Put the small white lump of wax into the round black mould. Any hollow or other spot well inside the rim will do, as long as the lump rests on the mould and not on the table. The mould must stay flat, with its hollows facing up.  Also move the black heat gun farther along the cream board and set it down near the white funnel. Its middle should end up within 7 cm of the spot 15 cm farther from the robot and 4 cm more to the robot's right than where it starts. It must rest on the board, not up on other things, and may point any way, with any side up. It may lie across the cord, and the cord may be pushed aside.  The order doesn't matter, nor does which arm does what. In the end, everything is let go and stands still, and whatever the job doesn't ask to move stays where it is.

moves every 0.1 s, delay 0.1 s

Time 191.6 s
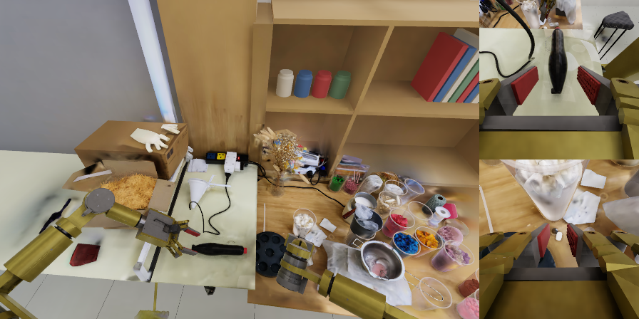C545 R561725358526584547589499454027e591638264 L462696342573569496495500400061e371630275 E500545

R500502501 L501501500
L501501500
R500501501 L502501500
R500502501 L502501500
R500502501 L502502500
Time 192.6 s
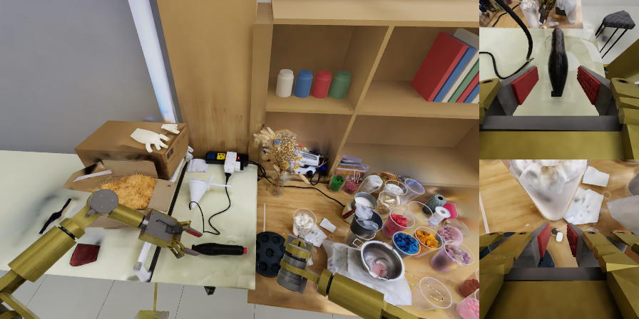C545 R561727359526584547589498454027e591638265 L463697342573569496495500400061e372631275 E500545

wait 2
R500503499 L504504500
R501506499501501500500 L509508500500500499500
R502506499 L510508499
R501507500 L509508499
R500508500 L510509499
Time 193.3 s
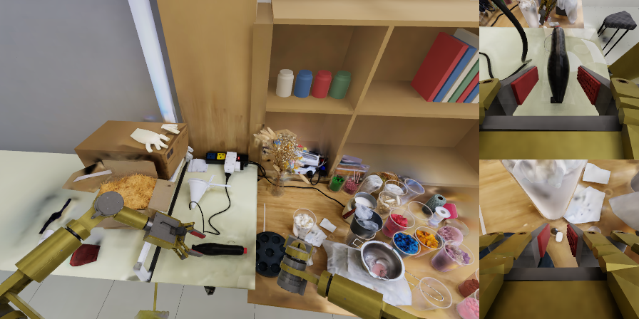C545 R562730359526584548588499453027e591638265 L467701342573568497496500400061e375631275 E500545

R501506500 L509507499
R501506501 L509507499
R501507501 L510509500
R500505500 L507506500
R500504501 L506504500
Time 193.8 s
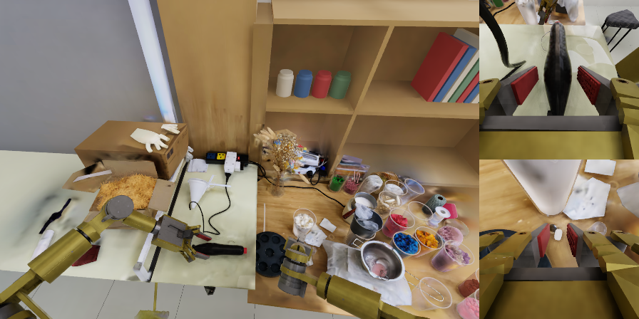C545 R562734359526584547588499453027e590638265 L471705342573568496496500400061e379632276 E500545

R500504501 L507505500
R501504500 L506505499
R501503501 L504504499
R500501501500500500495 L502502500500500500495
R500500500500500500495 L500500500500500500495
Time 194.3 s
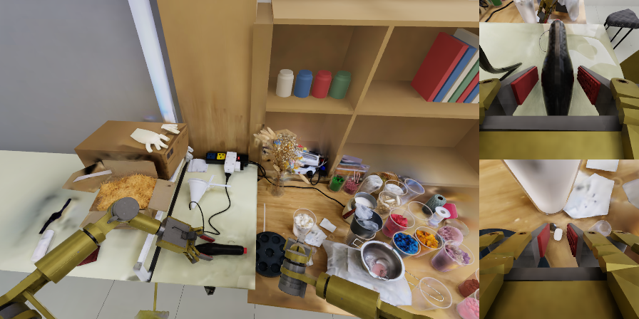C545 R562736359526584548588499453026e590637266 L474707342573568496496500400060e381632276 E500545

R500500500500500500489 L500500500500500500495
R500500500500500500489 L500500500500500500489
R500500500500500500490 L500500500500500500489
R500499500500500500491 L500500500500500500489
R500499500500500500495 L500500500500500500489
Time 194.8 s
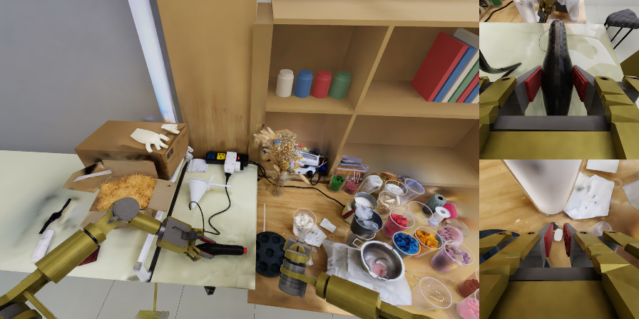C545 R562736360527584548588499453016e590637266 L474707342573568496496500400044e381632276 E500545

R500500500500500500495 L500500500500500500495
R500500500500500500495 L500500500500500500495
R500496499500500500505 L500495500500500499495
R499492499 L500491500500500500505
R499487499 L498486498
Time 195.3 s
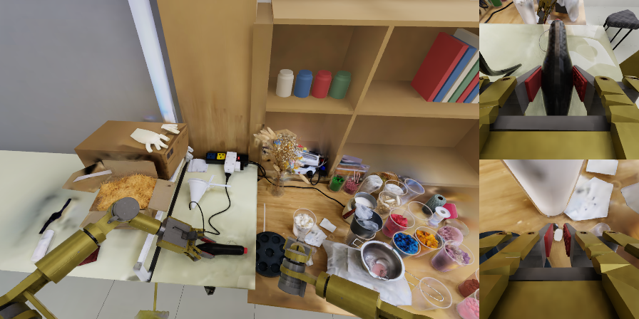C545 R562733360526584548588499453016e590638266 L474706342573568497496500400044e380632276 E500545

R499484497 L495481496
R492485497 L490481493
R486487497 L486483490
R491493498 L492491494
R497498499 L498498499
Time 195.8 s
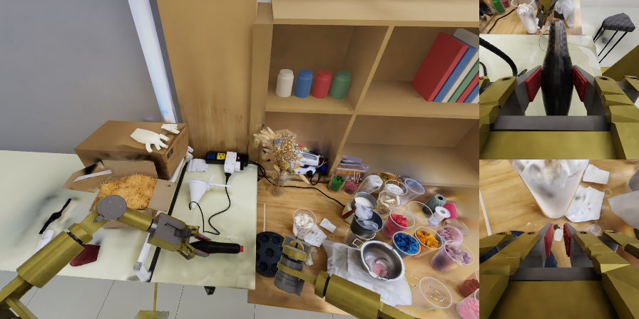C545 R559727358527584548588499452016e589638264 L470697339573568496495500400044e375633272 E500545

hold
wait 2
R498500500500498500500 L501499495500492500500
R496500499500496500500 L501500490500484500500
R493501498500494500500 L503501487500483500500
R490501498500492500500 L505502488499482500500
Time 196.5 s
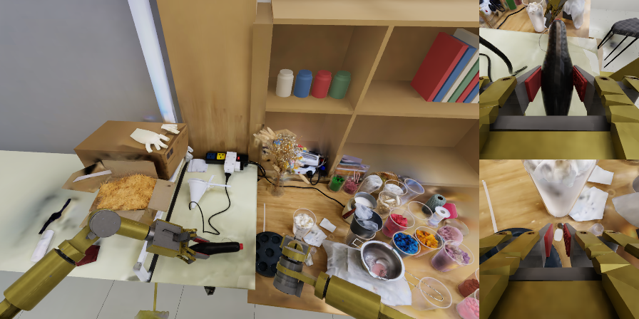C545 R557727358524584549591499458016e590638264 L470697337572569511515500401044e376637259 E500545

R489500498500492500500 L509501492500482499500
R490500497500492500500 L511501495500483500500
R491501497500492500500 L513501497499484500500
R491501498500492500500 L515500500500484499500
R494500499500495500500e498503491 L511500500500489499500
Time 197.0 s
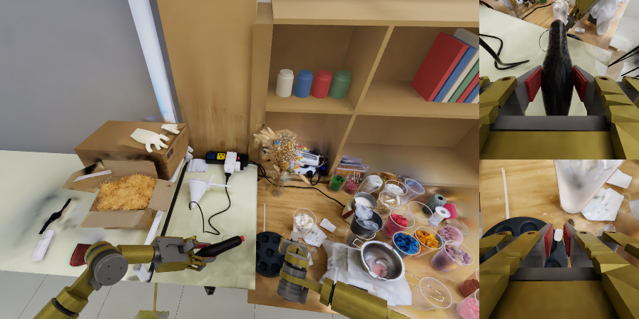C545 R551727357516584552596499472016e593639262 L475697336564568534547500412044e389642237 E500545

R495500499501496500500e496503489 L510500501499492499500
R494501498500495500500 L510500506500489500500
R493501497500494500500 L513499505500489500500
R493500498500495500500 L513500504499490500500e518498491
R494500498500495500500 L512500506500490500500e511499495
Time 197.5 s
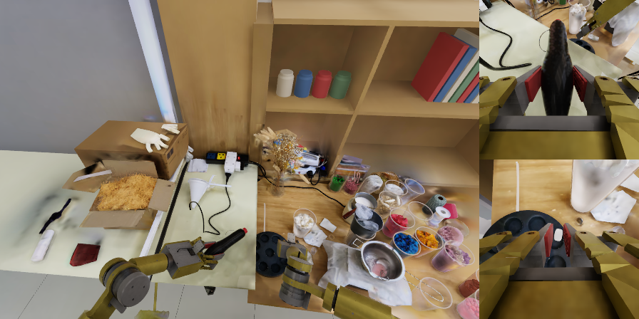C545 R547728356511584554598499482016e594640259 L481697338557569545563499423044e405642227 E500545

R493500499500494500500e499502492 L512500507501492500500
R493501498500494500500e498502492 L512500507500492500500
R493501498500495500500 L511500508499491500500
R494500498500495499500 L512499508500492499500e509499502
R493500499500495500500 L510500508500492500500e500501506
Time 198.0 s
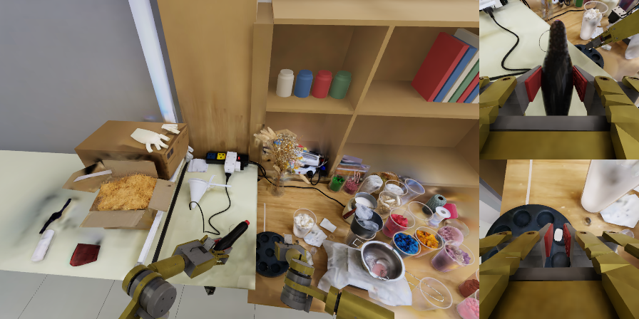C545 R543728355505584555600499492016e595641257 L487697343549568555576498435044e416640224 E500545

R492500499500494500500 L509500509500493501500
R494500499501494500500e500502492 L510499510500493500500
R494500498501494500500e499502490 L509500510500493500500e512498505
R493501496499495500500 L509501509500493500500e506500508
R493500498500495500500 L508502510500494500500
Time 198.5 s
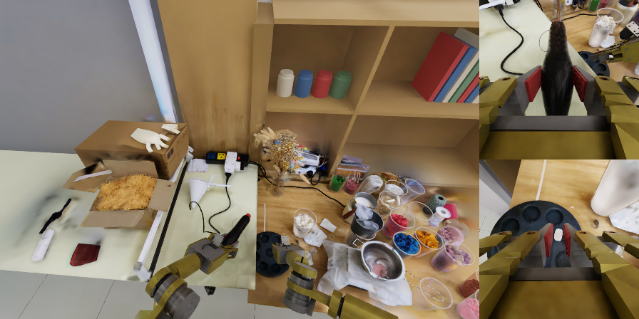C545 R539728354499584555600499504016e596641255 L491698348539569561584499446044e422639227 E500545

R493500499500495500500 L508502510500494500500
R493501498500494500500 L508502511500493500500
R493500499500494500500e499501494 L507503511500493501500e496503518
R494500499500495500500e497501493 L507503511501494500500e495503520
R493500498500495501500 L506504512501495500500
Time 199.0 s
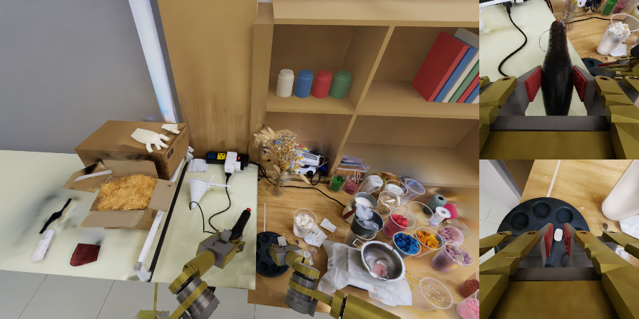C545 R535728354493583555599499515016e597641255 L495699354531568566591499458044e425639233 E500545

R493500498500494500500 L505504511500495501500
R495500499500495499500 L504503512500494501500e498501522
R496500499500495500500 L504502512500495500500e496501522
R496500500500495500500e501501495 L503502510501496500500
R498501500501496500500e498501493 L502501509501496500500
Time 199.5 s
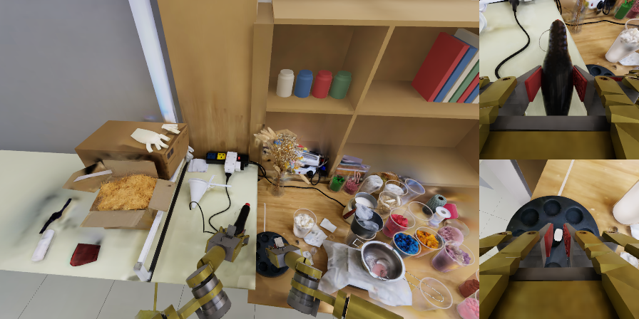C545 R533729353488584554597499524013e599641255 L497701359525569568594499467044e425639242 E500545

R497501499500497501494 L502502508500496501500e496500520
R498502499500498500495 L502502508500497501500e494500522
R498502499500499500495 L502501508501498500500
R500500500 L500500500500500500500
R500500500 L500500500500500500500
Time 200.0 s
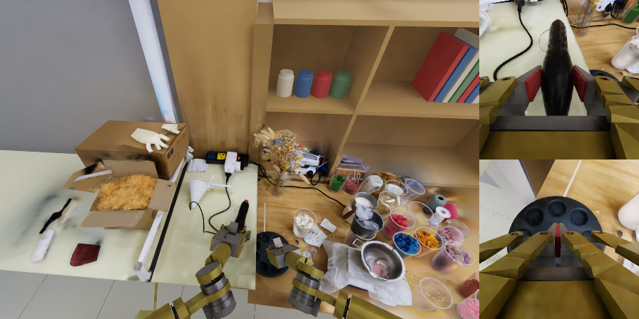C545 R531729353484583553596500528000e599642254 L498703362520569569596500472044e425639249 E500545

L500500503
L499500501
hold
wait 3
R501496498500500500540 L501501502500499500500
R502493495500500500540 L502502504500498500500
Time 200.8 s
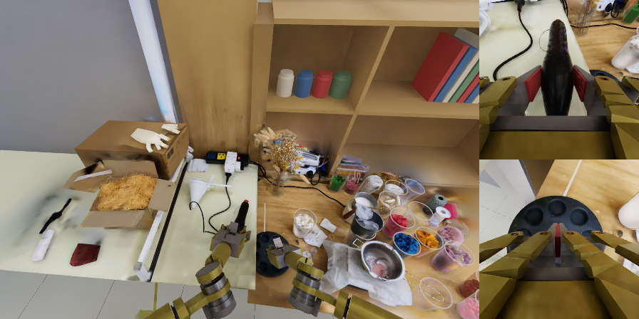C545 R531728353485583553596500528008e599642253 L498703363520569570596499473044e425639250 E500545

R501492496500500500540 L501501505500498500500e495499518
R501494496500500500531 L501501504500498501500e490500522
R501495496500500500518e496502489 L501501504
R501495496500500500509e495502489 L501502503
R501495496 L500502502
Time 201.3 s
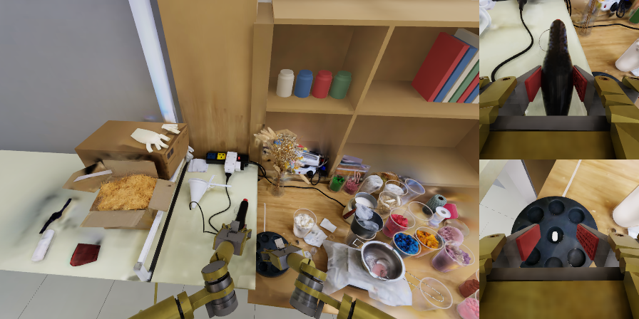C545 R532725350484583553596500529058e599642250 L499704365517569570597500476044e423638256 E500545

R501495497 L500502502e493499513
R501496497 L500502502500499500500e492499515
R501497497 L500501502
R501497498 L500501501
R500497498 L500502501
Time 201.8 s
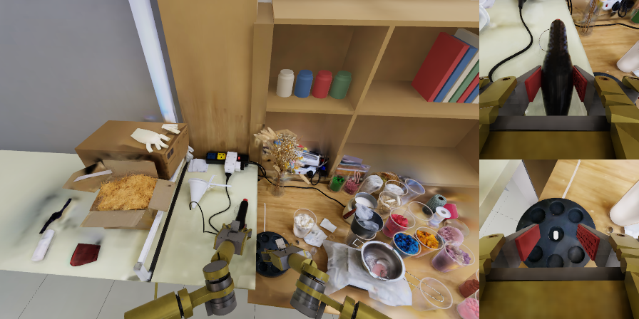C545 R532723349484583553596500528058e599643248 L499705365516569571597500477044e422638260 E500545

R500497498e496501494
R500498498e496501493 L500502500
R501498499
R501498499 L500501500e497499506
R500498499 L500501500e496499506
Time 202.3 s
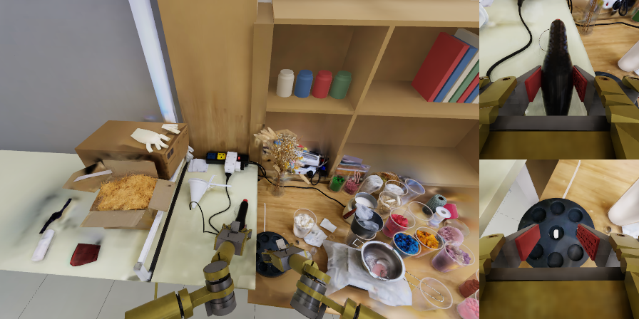C545 R532722348484583553596500529058e599643246 L499706366517569570597500477044e422637260 E500545

R500498498 L500501501
R501498498
R501498499 L500501500
R500498499 L499501500
R500499498 L499501500
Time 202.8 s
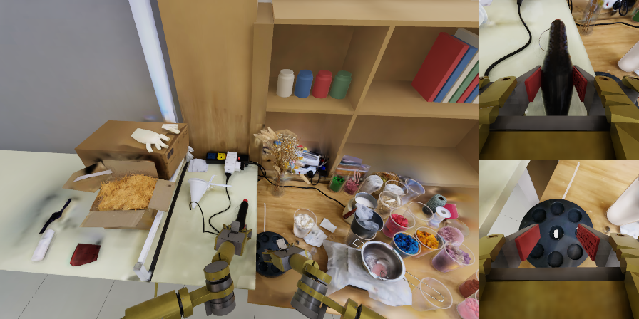C545 R532721348484583553596500528058e599643246 L499707366516569571597500477044e421637262 E500545

R501499498 L500502500
R501498499
R500498499
Re496500496
hold
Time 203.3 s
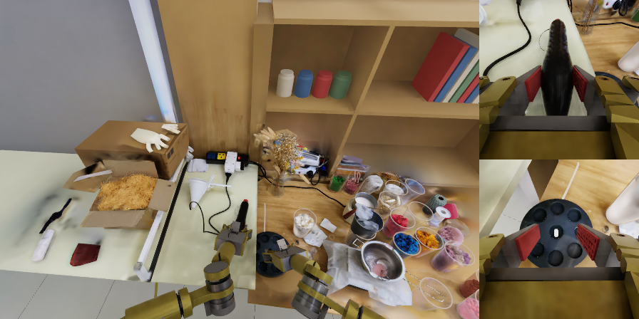C545 R533720347484583553596500528058e599643245 L499707366517569571597500477044e421637262 E500545

hold
hold
hold
L500500500500500500519
L500501500500500500519
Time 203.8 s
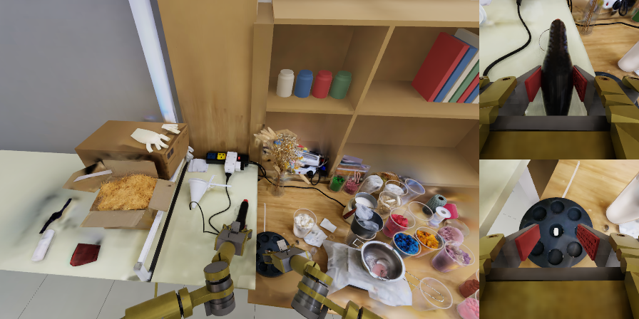C545 R533720347485583553596500529058e599643244 L499707366517569571597500477046e421637262 E500545

L500500500500500500516
L500500500500500500505
hold
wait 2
L499495495
L498490489
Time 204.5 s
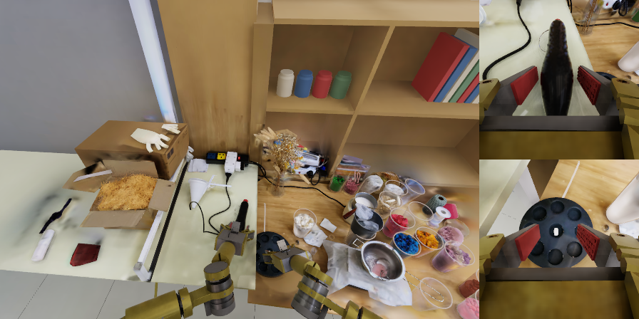C545 R533720347485583553596500529058e599643244 L499706366517568571597500477061e421638260 E500545

L497483482
L495478476
L496479476
L497482478
L498491488
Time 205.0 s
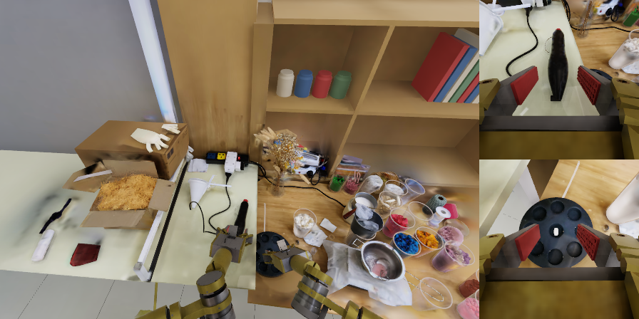C545 R533720347485583553596500529058e599643244 L496695355517568571597500477061e418640253 E500545

L500498497e503500492
Le504500495
hold
hold
hold
